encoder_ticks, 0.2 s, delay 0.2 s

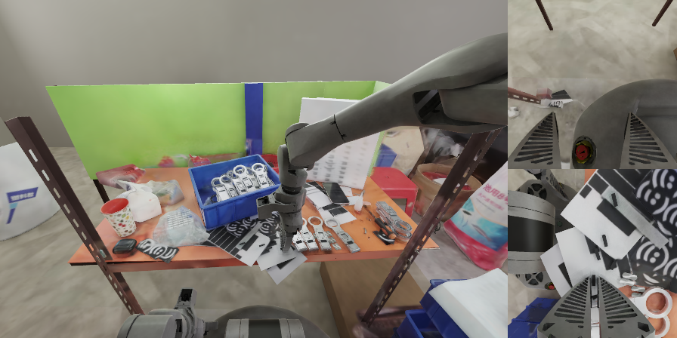R joints 35 -19 -128 -94 59 -46 36, 343 -74 15, 1 0 -100, 100 9 1, 11. L joints 95 -1 1 -114 1 65 0, 215 224 -228, 41 0 -91, 0 -100 0, 119. Base. Camera -121 24 587, 86 1 -50, 0 -100 -1
2450,1833,586,979,2719,1519,2462,11,3128,2040,2054,746,2057,2789,2050,119,0,0,2048

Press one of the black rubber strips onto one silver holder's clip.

2449,1834,586,978,2719,1519,2460,0,3128,2040,2054,746,2057,2789,2050,119,0,0,2048
